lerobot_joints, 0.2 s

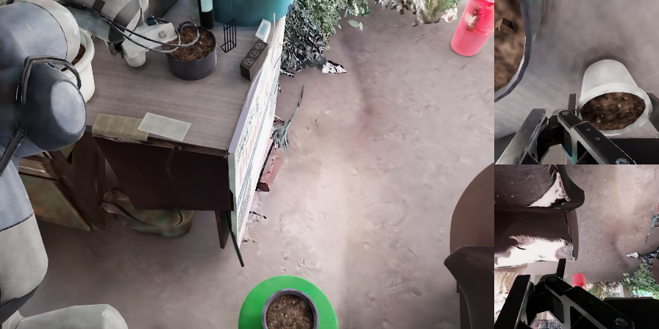R joints -3 -64 -8 -160 -3 126 -7, 348 -389 578, 49 0 -87, 1 100 1, 88. L joints 37 46 -21 -76 38 133 -57, 735 670 329, 19 31 -93, -85 52 0, 71. Camera 48 36 1111, 49 21 -84, 39 -92 0
{"right_j1.pos": -3.1, "right_j2.pos": -63.9, "right_j3.pos": -8.0, "right_j4.pos": -159.7, "right_j5.pos": -3.4, "right_j6.pos": 126.1, "right_j7.pos": -6.5, "right_grip.pos": 100, "left_j1.pos": 37.2, "left_j2.pos": 45.5, "left_j3.pos": -20.6, "left_j4.pos": -76.5, "left_j5.pos": 37.8, "left_j6.pos": 133.4, "left_j7.pos": -57.4, "left_grip.pos": 80}

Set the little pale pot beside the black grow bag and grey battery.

{"right_j1.pos": -3.1, "right_j2.pos": -63.9, "right_j3.pos": -8.0, "right_j4.pos": -159.7, "right_j5.pos": -3.4, "right_j6.pos": 126.1, "right_j7.pos": -6.5, "right_grip.pos": 100, "left_j1.pos": 35.9, "left_j2.pos": 47.2, "left_j3.pos": -19.7, "left_j4.pos": -74.0, "left_j5.pos": 38.1, "left_j6.pos": 132.4, "left_j7.pos": -58.3, "left_grip.pos": 34}
